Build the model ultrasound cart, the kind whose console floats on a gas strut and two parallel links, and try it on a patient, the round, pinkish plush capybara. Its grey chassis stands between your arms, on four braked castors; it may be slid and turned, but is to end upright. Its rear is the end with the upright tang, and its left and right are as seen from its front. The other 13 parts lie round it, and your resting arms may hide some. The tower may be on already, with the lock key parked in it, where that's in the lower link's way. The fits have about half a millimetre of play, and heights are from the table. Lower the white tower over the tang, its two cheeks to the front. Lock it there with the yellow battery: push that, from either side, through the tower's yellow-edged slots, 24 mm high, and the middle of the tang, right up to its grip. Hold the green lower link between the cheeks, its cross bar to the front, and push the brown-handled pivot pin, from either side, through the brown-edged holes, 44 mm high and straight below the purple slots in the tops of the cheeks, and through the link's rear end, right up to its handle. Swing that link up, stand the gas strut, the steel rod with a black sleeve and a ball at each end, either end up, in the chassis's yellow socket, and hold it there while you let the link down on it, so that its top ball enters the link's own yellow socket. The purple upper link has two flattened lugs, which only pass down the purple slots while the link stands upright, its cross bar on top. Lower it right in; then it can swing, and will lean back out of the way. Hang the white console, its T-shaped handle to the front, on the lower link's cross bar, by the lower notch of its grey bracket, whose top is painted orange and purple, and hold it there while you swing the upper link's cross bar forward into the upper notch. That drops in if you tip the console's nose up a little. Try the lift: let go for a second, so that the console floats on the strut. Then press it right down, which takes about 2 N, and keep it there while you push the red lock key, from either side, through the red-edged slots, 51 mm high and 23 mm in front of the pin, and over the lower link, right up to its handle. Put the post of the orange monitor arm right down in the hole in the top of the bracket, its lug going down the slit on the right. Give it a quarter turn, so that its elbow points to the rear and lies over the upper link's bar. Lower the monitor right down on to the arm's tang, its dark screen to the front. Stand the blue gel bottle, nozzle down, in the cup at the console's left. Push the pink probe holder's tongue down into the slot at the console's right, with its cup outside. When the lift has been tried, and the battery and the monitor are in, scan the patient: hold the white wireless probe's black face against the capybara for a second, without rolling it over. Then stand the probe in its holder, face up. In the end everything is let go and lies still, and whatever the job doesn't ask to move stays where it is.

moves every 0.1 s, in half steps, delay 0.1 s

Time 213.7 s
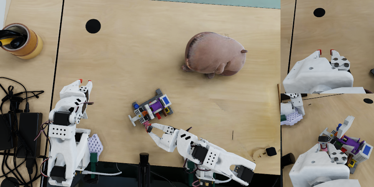C583 R503650246425556536459504409012 L457641279505576564401496513020

R495500487497494501512
R494500488497494501500
R495500491
R496498494
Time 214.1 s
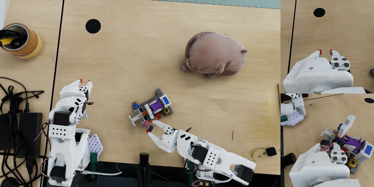C583 R503650245424555535459502409024 L457641279505576564401496513020

R513474486
R530452479
R520428490504498506500
R507424499503502504500
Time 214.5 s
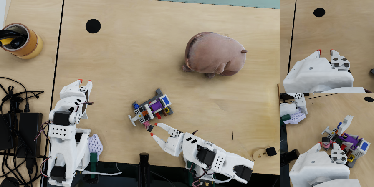C583 R507642243424555535460502408024 L457641279505576564401496513020

R502454501
R501486498
hold
hold
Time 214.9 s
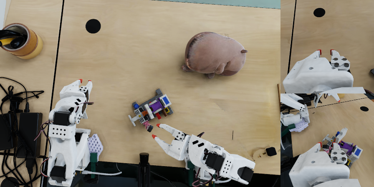C583 R507636243423554535460502408024 L457641279505576564401496513020

hold
hold
hold
hold
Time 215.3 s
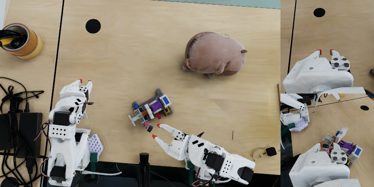C583 R507636243424555535460502408024 L457641279505576564401496513020

hold
hold
hold
hold
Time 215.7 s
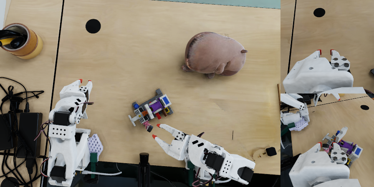C583 R507636243424555535460502408024 L457641279505576564401496513020

hold
hold
hold
hold
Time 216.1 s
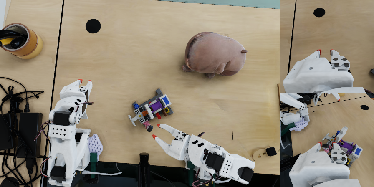C583 R507636243424555535460502408024 L457641279505576564401496513020

hold
hold
hold
hold
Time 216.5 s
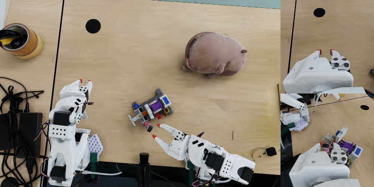C583 R507636243424555535460502408024 L457641279505576564401496513020

done
